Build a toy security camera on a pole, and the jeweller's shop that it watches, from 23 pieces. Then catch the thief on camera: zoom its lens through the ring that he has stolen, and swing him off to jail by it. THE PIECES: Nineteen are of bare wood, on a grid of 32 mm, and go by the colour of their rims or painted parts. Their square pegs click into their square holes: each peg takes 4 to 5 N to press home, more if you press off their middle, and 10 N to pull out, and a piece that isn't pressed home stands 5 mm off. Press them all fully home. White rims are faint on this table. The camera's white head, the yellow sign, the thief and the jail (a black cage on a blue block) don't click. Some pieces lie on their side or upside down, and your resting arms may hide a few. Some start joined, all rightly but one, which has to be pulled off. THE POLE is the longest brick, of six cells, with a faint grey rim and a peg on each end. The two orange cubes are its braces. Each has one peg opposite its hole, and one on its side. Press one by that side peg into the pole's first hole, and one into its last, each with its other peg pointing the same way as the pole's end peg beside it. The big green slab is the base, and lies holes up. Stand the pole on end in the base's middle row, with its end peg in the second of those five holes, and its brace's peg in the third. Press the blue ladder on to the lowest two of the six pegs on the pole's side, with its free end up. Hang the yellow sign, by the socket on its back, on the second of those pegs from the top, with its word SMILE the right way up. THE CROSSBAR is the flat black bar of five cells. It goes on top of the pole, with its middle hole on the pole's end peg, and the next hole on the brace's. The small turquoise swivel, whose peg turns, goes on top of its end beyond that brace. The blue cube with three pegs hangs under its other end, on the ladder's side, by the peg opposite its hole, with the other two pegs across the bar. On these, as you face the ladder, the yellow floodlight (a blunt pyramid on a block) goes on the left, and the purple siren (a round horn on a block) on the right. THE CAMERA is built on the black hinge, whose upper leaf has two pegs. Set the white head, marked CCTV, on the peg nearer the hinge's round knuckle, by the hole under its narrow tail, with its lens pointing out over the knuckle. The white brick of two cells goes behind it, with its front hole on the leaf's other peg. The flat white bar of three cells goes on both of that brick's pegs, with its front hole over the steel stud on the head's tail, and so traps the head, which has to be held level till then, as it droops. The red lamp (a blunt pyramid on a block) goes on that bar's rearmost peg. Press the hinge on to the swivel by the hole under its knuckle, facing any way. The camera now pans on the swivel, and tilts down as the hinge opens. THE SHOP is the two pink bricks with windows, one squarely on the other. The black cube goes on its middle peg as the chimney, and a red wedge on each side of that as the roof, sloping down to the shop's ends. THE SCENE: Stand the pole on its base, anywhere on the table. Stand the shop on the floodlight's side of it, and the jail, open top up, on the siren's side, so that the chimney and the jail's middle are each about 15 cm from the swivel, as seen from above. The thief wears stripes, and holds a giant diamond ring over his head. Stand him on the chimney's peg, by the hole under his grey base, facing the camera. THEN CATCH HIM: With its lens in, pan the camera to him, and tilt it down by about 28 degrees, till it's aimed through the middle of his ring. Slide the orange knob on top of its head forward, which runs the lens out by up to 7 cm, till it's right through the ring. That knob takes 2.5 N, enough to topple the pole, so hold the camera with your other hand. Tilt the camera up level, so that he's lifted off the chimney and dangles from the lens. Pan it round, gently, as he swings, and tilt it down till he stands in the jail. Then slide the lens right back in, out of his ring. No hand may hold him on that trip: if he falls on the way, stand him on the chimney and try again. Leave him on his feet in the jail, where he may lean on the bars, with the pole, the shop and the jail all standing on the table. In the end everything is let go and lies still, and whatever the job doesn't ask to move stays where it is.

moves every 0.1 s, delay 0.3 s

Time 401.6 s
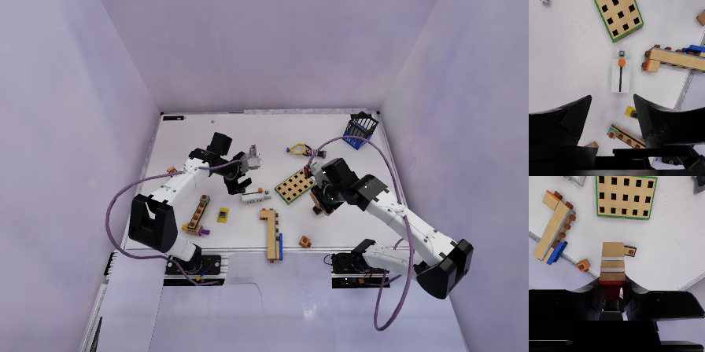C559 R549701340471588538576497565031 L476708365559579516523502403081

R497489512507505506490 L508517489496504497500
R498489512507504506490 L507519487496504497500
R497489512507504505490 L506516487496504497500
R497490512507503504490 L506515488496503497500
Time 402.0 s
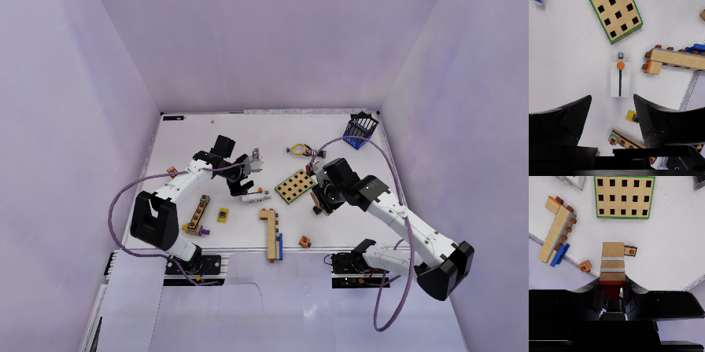C559 R549701340471587539579499562031 L478712365560579515520503402081

R497490512506503504490 L507514488496503498500
R497491512506503504490 L507516488495503498500
R497491512506503504490 L506514487495503498500
R497491512506503504490 L504512487495503498500
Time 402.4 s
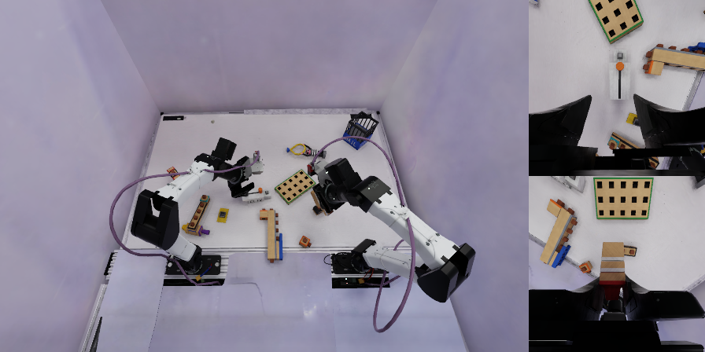C559 R549700340470586540580500560031 L479715365561578515519504402081

R497491512507502504490 L503510487495502498500
R497491512507502503490 L503509487495502498500
R497491510506502503490 L502509486495502498500
R498492509505502502490 L502509486494502498500
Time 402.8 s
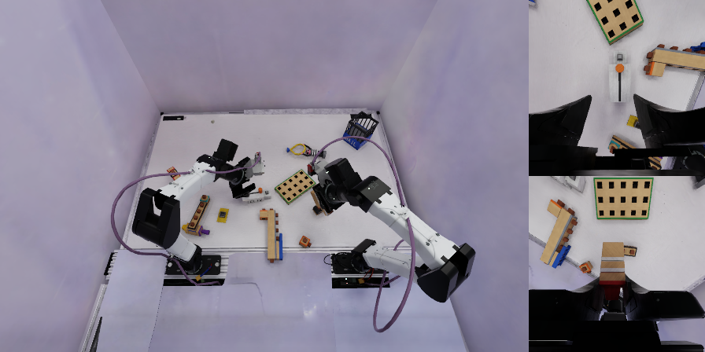C559 R549700340469586540580500560031 L480716365561578514518504402081

R498493508505502502490 L502509485494502498500
R498493508505502502490 L502508486494502498500
R498492508505502502490 L502508486494502498500
R499493508505502502490 L502508486494502498500
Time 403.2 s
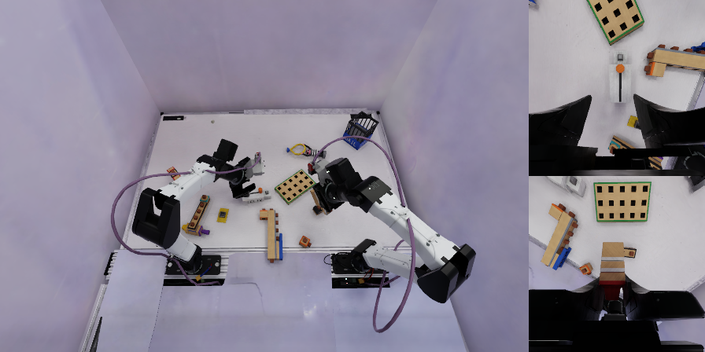C559 R548700341469585542580500559031 L480716366561578514518504402081

R499493508505501502490 L502508486494502498500
R499493508505501502490 L502508486494502498500
R499493508505501502490 L502507487495502499500
R499493508505501501490 L501505490496502499500
R499493508504501501490 L501503494
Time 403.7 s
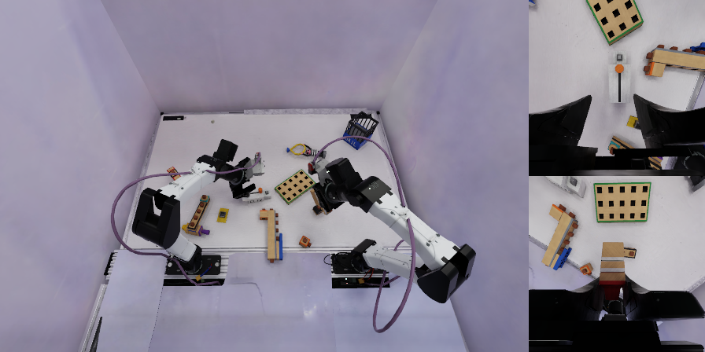C559 R548700341469585542581501559031 L480717365562578513518503402081

R499494507504501501490 L501502495
R499494507504501501490 L500503495
R499494506504501501490 L500502496
R499494506504501501490 L499502496
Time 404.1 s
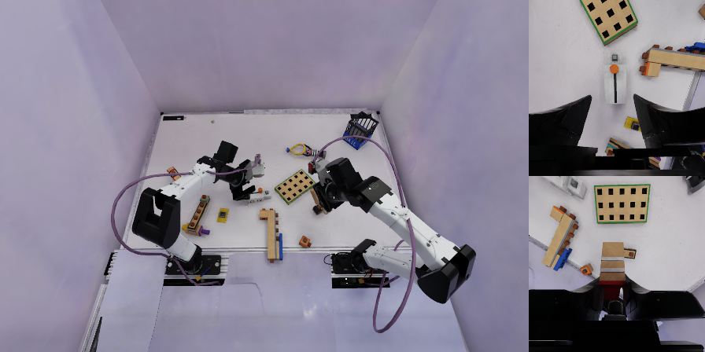C559 R548700341468585543581501559031 L481718363563577511516501401081

R500494506504501501490 L499502496
R500495506503501501490 L499502496
R500495506503501501490 L499502496
R500495506503501501490 L499503496
R499495506503501501490 L499502496
R499495505503501501490 L499502497
R499495505503500501490 L500502497
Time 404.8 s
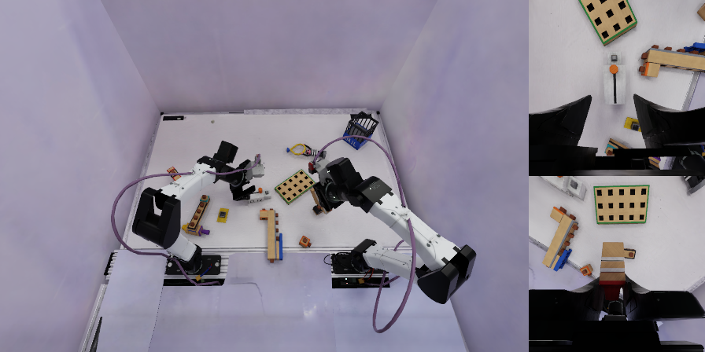C559 R548699342468584543581501559031 L481718363563577511516500401081

R499495505503500500490 L500502497
R499495504 L500502498
R499495504 L504510499500499501500
R499495504 L507518500
R499495505 L507518500
R499495505 L508517505
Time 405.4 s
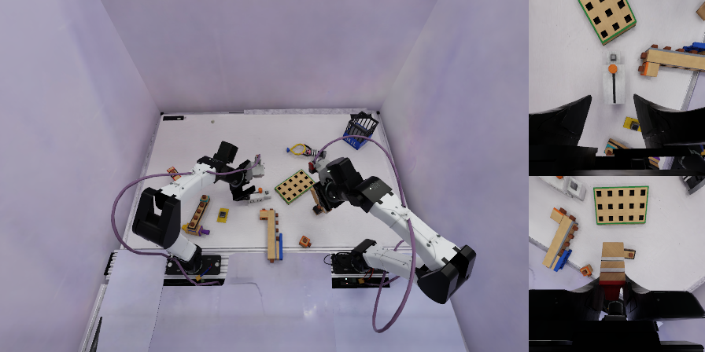C559 R548699342468584543581501559031 L481718362563577510516499401081

R499495504 L507513509503497501500
R499496504 L507511510504497501500
R499496504 L505509509503497502500
R500496504 L503508509503497502500
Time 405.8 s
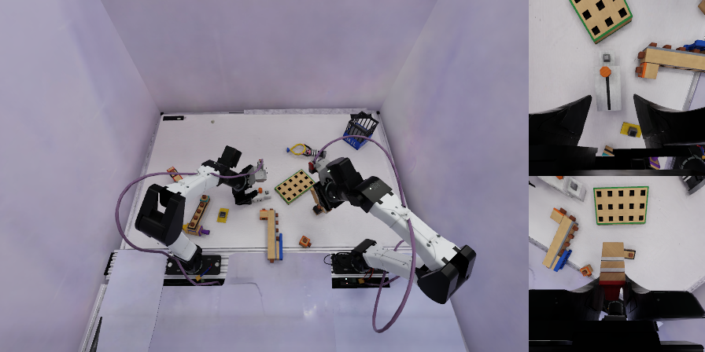C559 R548699342468584543581501559031 L483724360563578507515497401081

R500496504 L502507509504497502500
R500496504 L502508509504497502500
R499496503 L501508507504497502500
R499496503 L501508508503497502500
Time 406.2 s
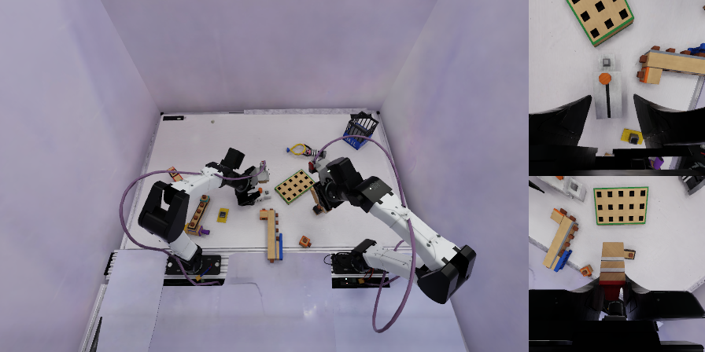C559 R548699342468584544581501559031 L485727361563577507515496401081

R499496503 L501508508503497502500
R500496504 L501506508503498502500
R500496504 L500504507503498502500
R500496504 L499502507503498502500
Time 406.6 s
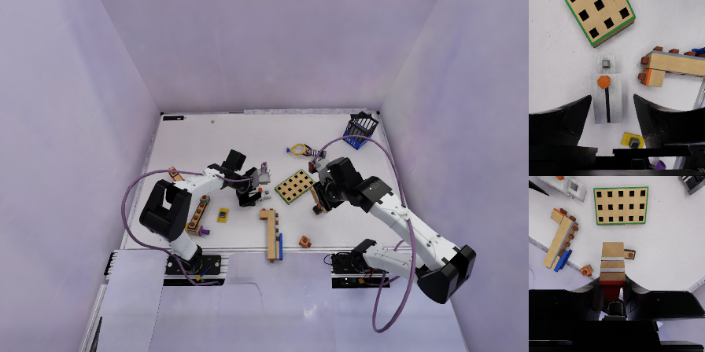C559 R548699342468584544581501559031 L486729361563577507515497401081

R499496503 L498501507503497502500
R499496503 L498501506503497502500
R500496503 L498501506503497502500
R500496503 L497501506503498502500
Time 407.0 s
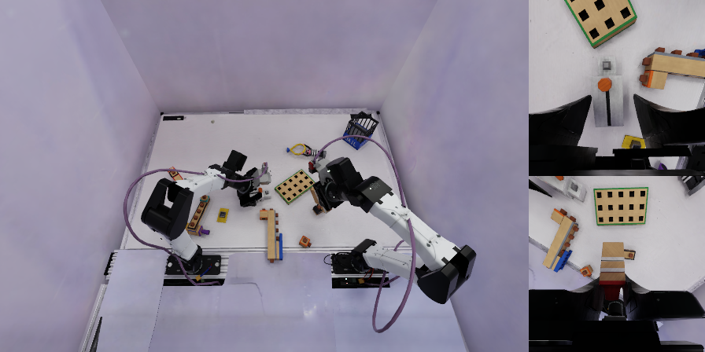C559 R548699342468584544581501559031 L487730361563577507515497401081

R500496503 L498501506503498502500
R500496503 L498500507503498502500
R500496503 L498500507503498502500
R500496503 L498500506503498502500
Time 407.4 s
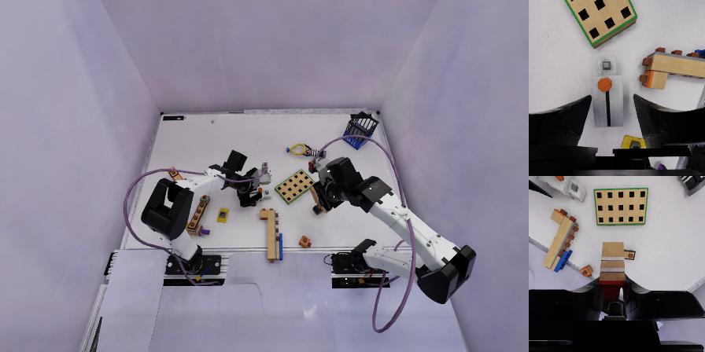C559 R548699342468584544581501559031 L487730361563577507516497401081

R500496503 L498500506503498502500
R500496503 L498500507503498502500
R500496503 L498500507503498502500
R500496503 L498500506503498502500
R500497503 L498500506503498502500
R500497502 L498500507503498502500
R499497502 L498500506503498502500
R500497501 L498500507503498502500
R500497501 L498500507503498502500
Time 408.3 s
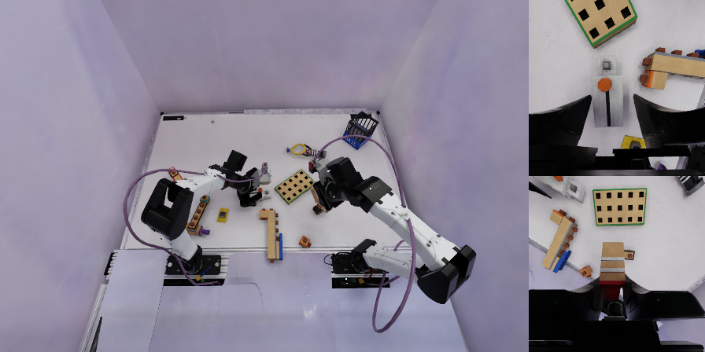C559 R548699343468584545581500558031 L487730361563577507516497401081

R499497501 L498500507503498502500
R499497501 L498500506503498502500
R499497501 L498500506503498502500
R499497501 L498500506503498502500
R499497501 L498500505503498502500
R499497501 L498500505503498502500
R500498501 L499500505502498502500
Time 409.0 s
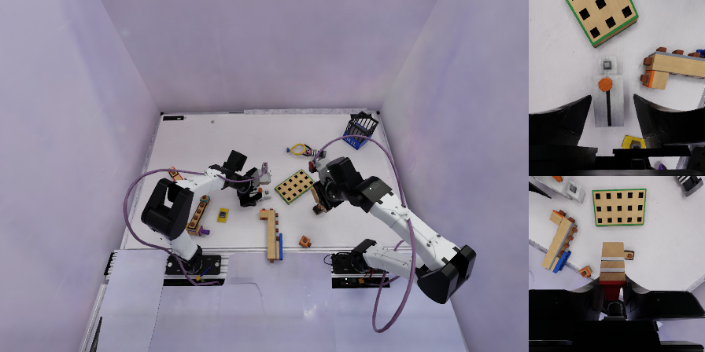C559 R548699343468584545581500558031 L486730361563578508516497401081

L499500504
L499500504
L499500504
L499500504502499501460
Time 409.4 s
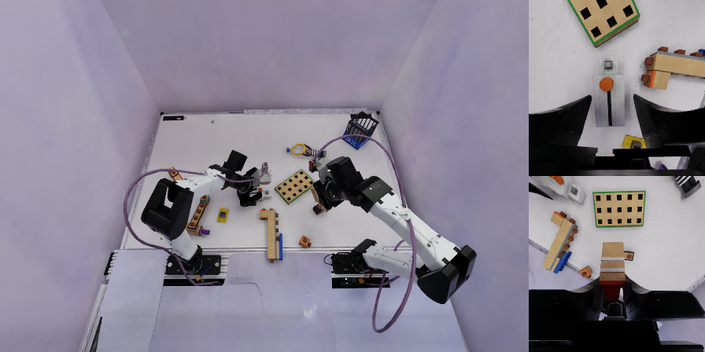C559 R548698343468583545581500558031 L486730362562578509516498401081

L499500504502499501460
L499500504502499501460
L499500503502499501460
L499500503502499501460
L499500503502499501460
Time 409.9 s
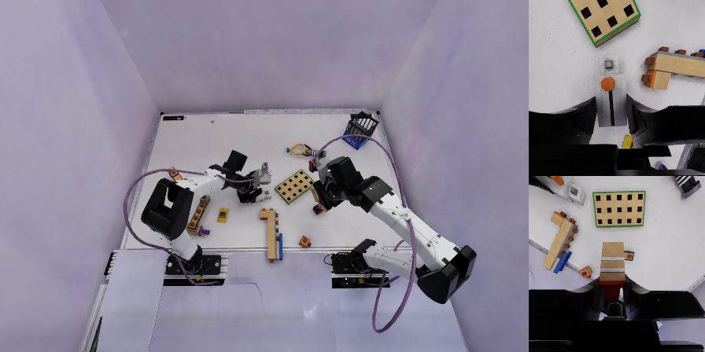C559 R548698343468583545581500558031 L486731362562578509517498401050

L499499504
L499500504
L499500503
L499500503
L499500503
L499500503
L499500503
L499500503
L499500503
L499500503
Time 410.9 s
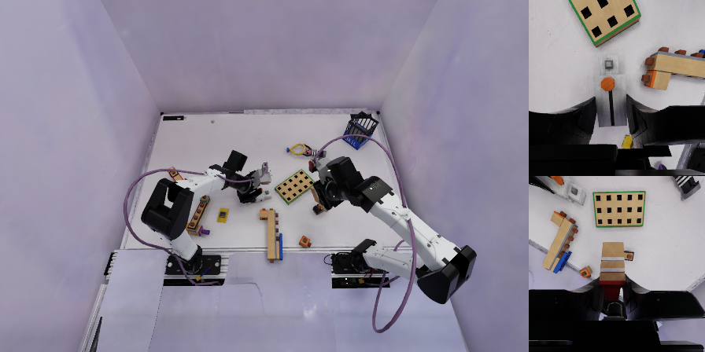C559 R548698343468583545581499558031 L486731362562578509517498401050

R499505508498498502490 L499488503
R499510516497495503490 L500476504
R501516525496492505490 L503462504
R500520529496488507490 L507448503501499501490
R498520525496486508490 L511442503502499500490
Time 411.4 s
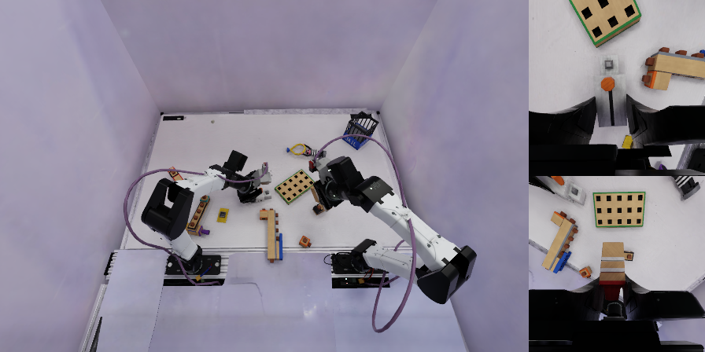C559 R548698344467583546581500559031 L486730362562578509517498401050

R498519523498485509490 L524450498501497500490
R499520521499484510490 L532463493500494501490
R501521522500485512490 L540473490498492503490
R499518514499487510490 L530479494498493502490
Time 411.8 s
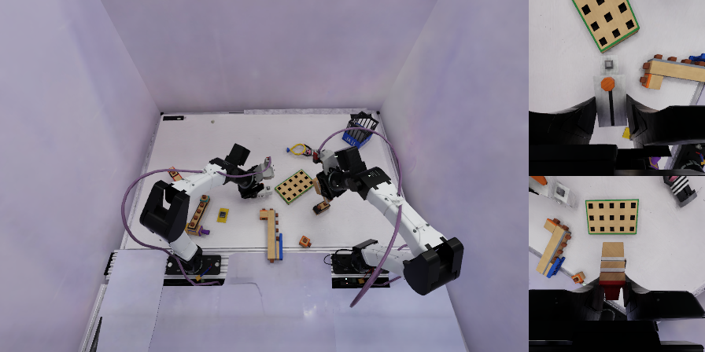C559 R551702354462582542579505561031 L488721364559580511518500402050

R501519512500487511490 L531481499499491501490
R503518513502487512490 L532486498499490501490
R508520516503487513490 L538486495499489501490
R506519511501490511490 L534485496500492500490
